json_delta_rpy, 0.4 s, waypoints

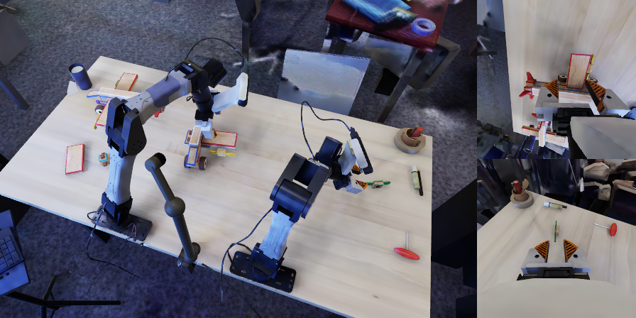R 393 -477 67, 35 -79 -51, -90 -43 4, 42. L 402 61 152, 17 -14 -98, -97 -21 -14, 82. Camera -246 -248 1037, 51 17 -85, 32 -95 0

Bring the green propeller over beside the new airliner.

{"right": {"position": {"x": 12.2, "y": -27.4, "z": -17.8}, "rotation": {"roll": 0.8, "pitch": -1.7, "yaw": -2.6}, "grip": 0.43}, "left": {"position": {"x": 0.9, "y": -0.4, "z": 1.4}, "rotation": {"roll": -0.1, "pitch": -0.2, "yaw": 0.0}, "grip": 0.87}}
